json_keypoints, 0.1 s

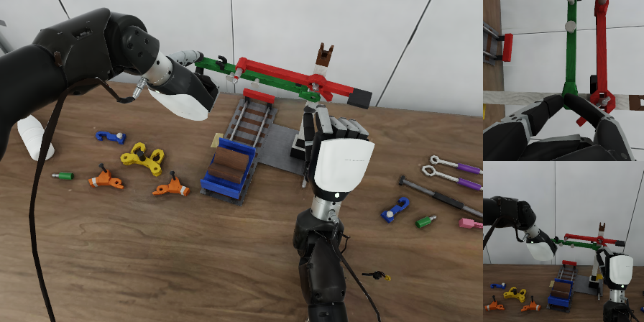R 566 -116 219, 95 27 -16, 17 0 99, 0, tips -5 147 172, -3 165 167, -12 129 110, -34 125 105, -51 127 109. L 650 90 223, 98 -14 -14, -14 1 -99, 13, tips 50 141 167, 47 175 162, 41 132 105, 62 128 97, 78 128 96. Camera 170 -50 759, 46 6 -88, 12 -99 -1
{"right": {"points": [452.3, -148.0, 237.9, 564.7, -115.8, 209.0, 568.1, -115.9, 228.7], "thumb": [-5.2, 146.6, 172.4], "index": [-3.0, 165.3, 167.5], "middle": [-12.2, 129.0, 110.3], "ring": [-34.1, 125.1, 105.0], "little": [-50.8, 126.9, 108.9]}, "left": {"points": [532.1, 107.1, 239.9, 647.4, 90.0, 207.0, 652.0, 89.7, 239.2], "thumb": [50.2, 141.4, 167.2], "index": [46.7, 174.6, 161.9], "middle": [40.7, 131.8, 105.3], "ring": [62.2, 128.3, 97.1], "little": [77.8, 127.9, 95.8]}}

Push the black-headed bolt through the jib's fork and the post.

{"right": {"points": [452.2, -148.2, 237.7, 564.6, -116.1, 208.8, 567.9, -116.2, 228.5], "thumb": [-5.2, 146.6, 172.5], "index": [-3.0, 165.2, 167.4]}, "left": {"points": [532.1, 106.3, 247.4, 648.5, 90.0, 221.1, 651.1, 89.1, 240.9], "thumb": [50.3, 141.1, 167.3], "index": [46.6, 174.3, 161.8]}}
